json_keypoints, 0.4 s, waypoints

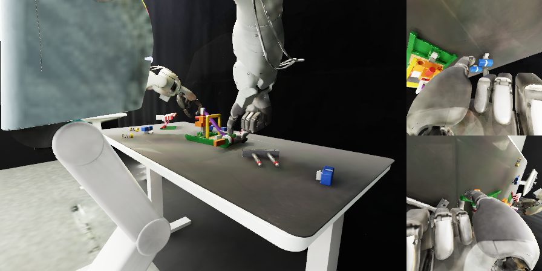R 371 -227 69, -38 50 -78, -73 36 58, 11, tips -33 -86 197, -30 -101 197, -18 -75 101, 2 -78 93, 20 -85 82. L 520 182 98, 24 4 -97, 95 19 24, 34, tips -48 79 196, -47 123 198, -21 77 100, 0 79 94, 18 86 83. Camera -139 -683 200, 63 75 -19, 77 -64 0
{"right": {"points": [416.0, -287.1, 162.8, 382.4, -232.7, 60.1, 359.7, -221.5, 78.2], "thumb": [-33.0, -86.1, 197.4], "index": [-29.9, -101.2, 196.9], "middle": [-17.5, -75.4, 101.5], "ring": [2.2, -77.6, 93.4], "little": [20.0, -84.8, 81.7]}, "left": {"points": [491.4, 177.6, 214.4, 546.1, 187.5, 104.6, 494.7, 177.1, 91.4], "thumb": [-47.6, 79.0, 196.3], "index": [-47.5, 123.1, 197.7], "middle": [-20.6, 77.5, 100.0], "ring": [-0.4, 79.2, 93.9], "little": [17.9, 86.0, 82.7]}}

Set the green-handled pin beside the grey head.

{"right": {"points": [420.1, -325.7, 175.5, 400.0, -282.8, 64.8, 390.3, -268.0, 74.1], "thumb": [-33.0, -86.0, 197.5], "index": [-29.9, -101.3, 197.0], "ring": [2.3, -77.5, 93.5]}, "left": {"points": [460.6, 247.0, 215.5, 503.4, 265.2, 101.7, 453.3, 249.3, 92.8]}}
